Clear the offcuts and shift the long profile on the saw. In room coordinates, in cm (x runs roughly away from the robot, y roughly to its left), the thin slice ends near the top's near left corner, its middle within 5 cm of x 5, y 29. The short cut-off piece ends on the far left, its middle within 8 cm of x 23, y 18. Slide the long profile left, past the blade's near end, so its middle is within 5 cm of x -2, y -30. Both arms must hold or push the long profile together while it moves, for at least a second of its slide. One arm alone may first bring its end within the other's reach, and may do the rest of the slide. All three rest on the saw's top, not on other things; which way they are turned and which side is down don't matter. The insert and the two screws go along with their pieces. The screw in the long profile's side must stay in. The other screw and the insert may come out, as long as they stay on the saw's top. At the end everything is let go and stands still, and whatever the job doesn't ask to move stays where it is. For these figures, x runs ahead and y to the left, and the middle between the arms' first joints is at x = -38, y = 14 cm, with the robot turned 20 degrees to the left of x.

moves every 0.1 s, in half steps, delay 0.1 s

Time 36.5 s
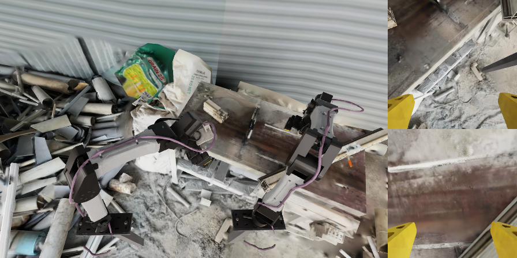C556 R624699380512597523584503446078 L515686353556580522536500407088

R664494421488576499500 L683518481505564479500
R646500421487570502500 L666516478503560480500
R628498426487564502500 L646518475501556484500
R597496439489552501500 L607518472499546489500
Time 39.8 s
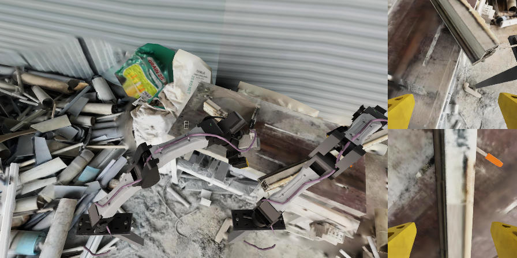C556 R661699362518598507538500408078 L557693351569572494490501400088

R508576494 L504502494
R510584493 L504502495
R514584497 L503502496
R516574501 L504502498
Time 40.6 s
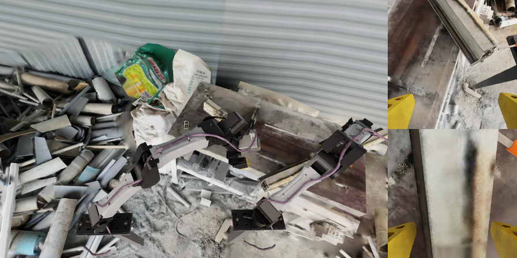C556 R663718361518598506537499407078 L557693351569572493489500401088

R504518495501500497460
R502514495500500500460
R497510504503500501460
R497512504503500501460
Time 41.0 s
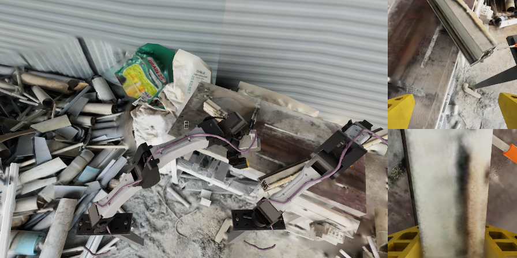C556 R664720360519598505537498407042 L557694351569572493489500401088

R497512504503500501460
R497510504
R497512504
R497512504
R497510504
R497512504
R497512504
R497510504
R497510504
R499470503
R500430504
R499432507503502501490
R499434507504506498490
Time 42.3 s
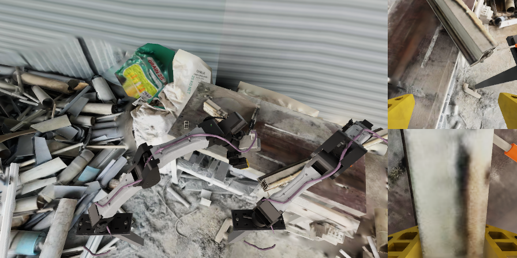C556 R664719361517598505537498407041 L557694351569572493489500401088

R494438505504512494490
R492440506505518493490
R490440503505526493490
R487442502504530491490
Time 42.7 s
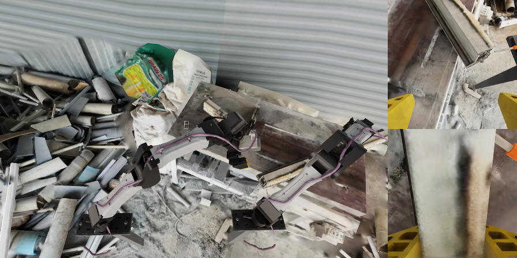C556 R663719361515599504534498406041 L557694351569572493489500401088

R486442498504534491490
R485442492502536490490
R479442486502538490490
R475440481502540490490
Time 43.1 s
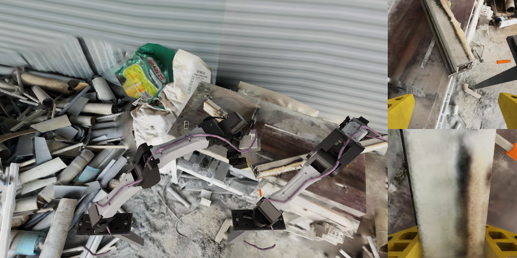C556 R661719363516599503523499403041 L557694351569572493489500401088

R470440473500542491490
R467440465500546491490
R458440457500548491490
R449440445499548489490
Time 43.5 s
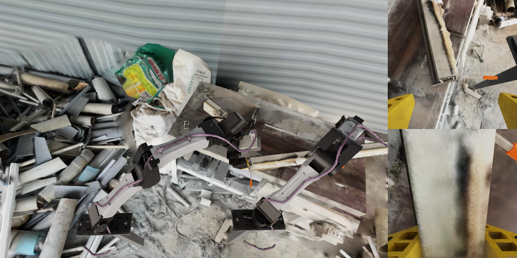C556 R656719363515599501511499401041 L557694351569572493489500401088

R442442431499544489490
R438442422500540487490
R442442417500530487490
R447442419502522486490
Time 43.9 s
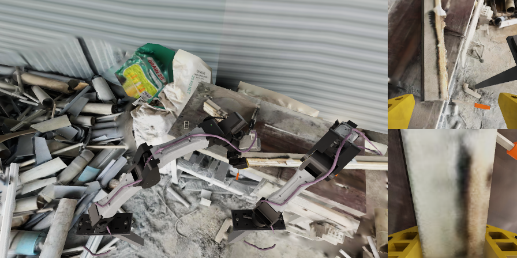C556 R646719354514599497495498400041 L557694351569572493489500401088

R462442430501514484490
R473442438503510483490
R483444450504506482490
R491444460504504482490
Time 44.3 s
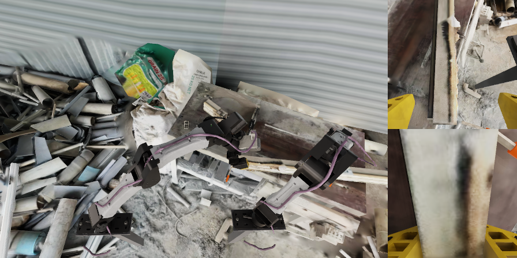C556 R637719343512599494488495401041 L557694351569572493489500401088

R502458474504502482490
R512472487506500481490
R515484495506500481490
R515496495503500480490
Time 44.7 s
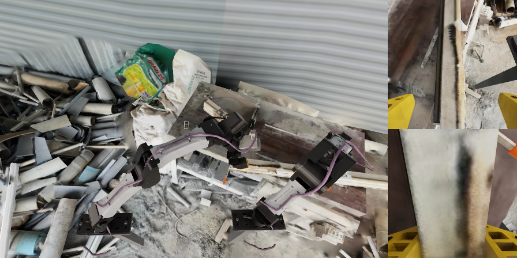C556 R634719340512599495487496401041 L557694351569572493489500401088

R515494495500500482490
R516494492498502483490
R516492492498502483490
R516492492496502484490
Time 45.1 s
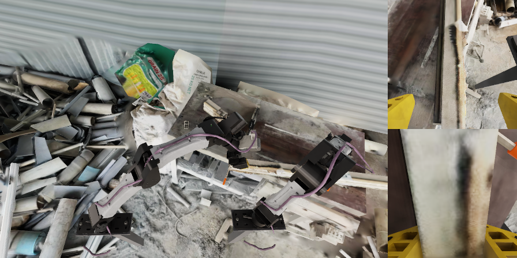C556 R634720340513599497487499401041 L557694351569572493489500401088

R516492492496502484490
R516492492496502484490
R516492492496502484490
R516492492496502484490
R516492492496502484490
R516492492496502484490
R516492492496502484490
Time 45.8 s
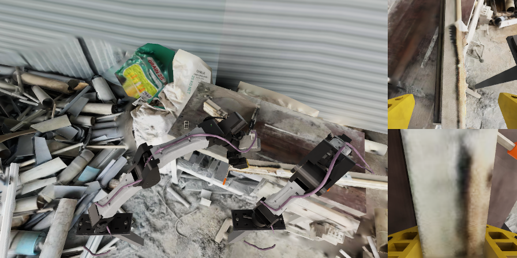C556 R634720340513599497487499401041 L557694351569572493489500401088

R516492492495502487490
R514492493496502488490
R514492493497502490490
R514492493495502491490
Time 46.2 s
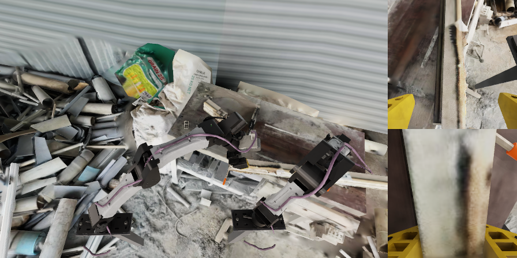C556 R634720340515599497487499401041 L557694351569572493489500401088

R514492493495502491490
R514492493495502491490
R506498499497500499490 L504516500
R500502504498500505490 L511532499
R500502504498500505490 L521558501
R500502504498500505490 L529580499
R500502504498500505490 L535596498
R500502504498500505490 L536598500500500500500
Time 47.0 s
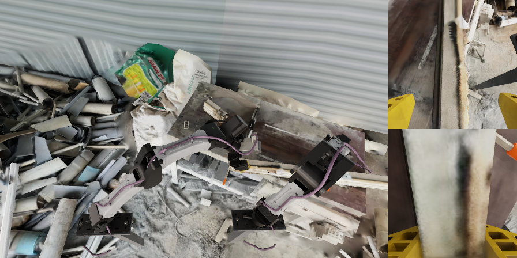C556 R634720340515599497487499401041 L560700350569572492488500401088

R500502504 L533580503
R499502503 L530564505
R497502504 L523544506
R496502502 L522530507502498495500
